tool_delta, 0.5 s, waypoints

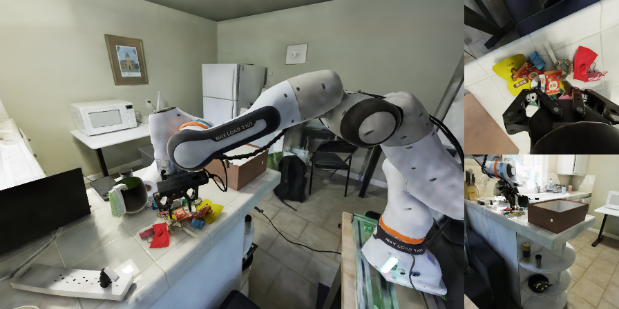R -166 439 481, 3 100 0, -87 2 -49, 61. Camera 471, 1 42 91, 100 -2 0

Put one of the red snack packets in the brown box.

R500501512497499497455
